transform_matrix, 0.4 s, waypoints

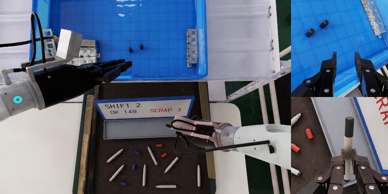R 490 -64 162, 11 41 -90, 96 -27 -1, 10. L 655 114 398, 54 -62 -57, -40 -79 47, 24. Camera 452 25 871, 22 6 -97, 5 -100 -5
right matrix: 0.243 0.964 0.107 0.490 0.872 -0.265 0.412 -0.064 0.426 -0.007 -0.905 0.162; gripper: 0.010
left matrix: 0.740 -0.403 0.538 0.655 0.022 -0.785 -0.619 0.114 0.672 0.470 -0.572 0.398; gripper: 0.024

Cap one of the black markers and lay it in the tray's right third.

right matrix: 0.129 0.980 0.154 0.503 0.935 -0.172 0.311 -0.073 0.332 0.104 -0.938 0.130; gripper: 0.000
left matrix: 0.679 -0.417 0.604 0.685 -0.082 -0.861 -0.502 0.128 0.729 0.291 -0.619 0.379
